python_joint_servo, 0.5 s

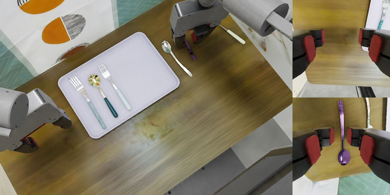R joints 17 113 63 41 -146 -67 18, 529 -274 19, 7 -1 -100, 29 96 1, 46. L joints -47 82 -142 75 38 81 -49, 493 318 108, 0 0 -100, 0 -100 0, 106. Camera 222 128 1032, 20 -14 -97, -56 -83 0
right.servo_j([0.288, 1.972, 1.098, 0.715, -2.554, -1.170, 0.317])
right.gripper.move(0.046)
left.servo_j([-0.815, 1.423, -2.472, 1.317, 0.662, 1.422, -0.854])
left.gripper.move(0.106)

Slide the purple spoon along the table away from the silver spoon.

right.servo_j([0.278, 1.973, 1.097, 0.716, -2.553, -1.159, 0.318])
right.gripper.move(0.050)
